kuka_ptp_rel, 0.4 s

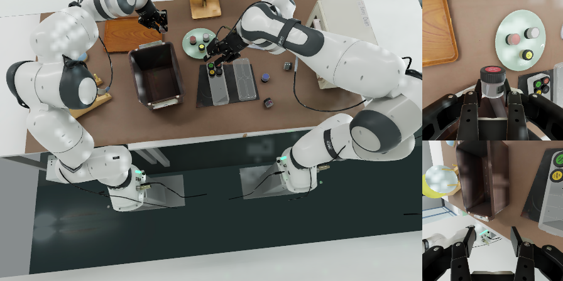R joints 28 -22 3 -139 52 126 -2, 357 -40 255, -6 70 -71, 5 -71 -71, 56. L joints 1 13 -24 -103 -15 122 -2, 598 154 177, 0 -33 -94, -16 -93 33, 33. Camera -209 7 1086, 28 -2 -96, -10 -99 -1

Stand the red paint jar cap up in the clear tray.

R: PTP_REL {A1 -0.02, A2 0.06, A3 0.04, A4 0.10, A5 0.00, A6 -0.01, A7 0.02}
L: PTP_REL {A1 0.41, A2 -5.16, A3 -1.75, A4 -5.89, A5 -6.02, A6 1.84, A7 11.55}
L: GRIP(0.0)
